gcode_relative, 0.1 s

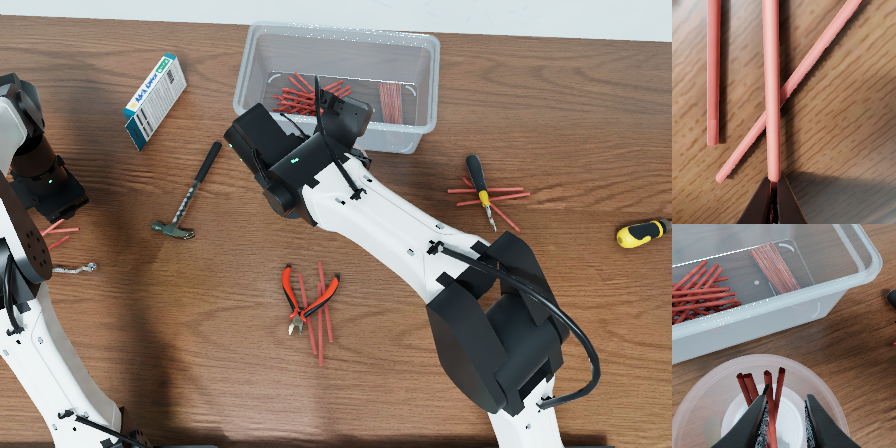R 418 -4 148, 66 -33 -67, -40 -92 6, 20. L 375 435 20, -9 7 -99, 71 70 -2, 3. Camera 1 -2 858, 40 1 -91, 4 -100 0

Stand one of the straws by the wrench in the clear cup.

T1 G91 G1 X3.9 Y-12.6 Z0.8 A0.2 B0.9 C1.3 S26.4
T2 G91 G1 X3.8 Y0.2 Z15.7 A0.3 B-0.6 C-0.2 S0.0
